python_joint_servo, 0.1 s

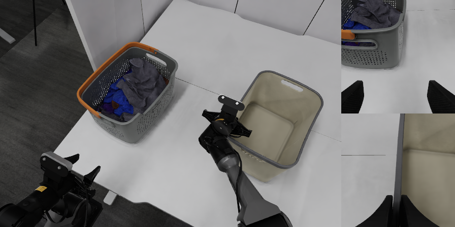R joints 45 124 -104 -53 53 73, 481 -24 201, 75 -10 -65, -9 -99 5, 7. L joints 5 1 -29 -6 65 6, 110 296 262, 85 -2 -52, -4 -100 -3, 67. Camera 5 -28 942, 46 23 -86, 45 -89 0
right.servo_j([0.782, 2.158, -1.823, -0.922, 0.927, 1.276])
right.gripper.move(0.007)
left.servo_j([0.095, 0.024, -0.513, -0.103, 1.136, 0.100])
left.gripper.move(0.067)

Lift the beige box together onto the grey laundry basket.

right.servo_j([0.763, 2.028, -1.633, -0.931, 0.782, 1.225])
right.gripper.move(0.000)
left.servo_j([0.084, 0.210, -0.615, -0.200, 1.064, 0.216])
left.gripper.move(0.040)
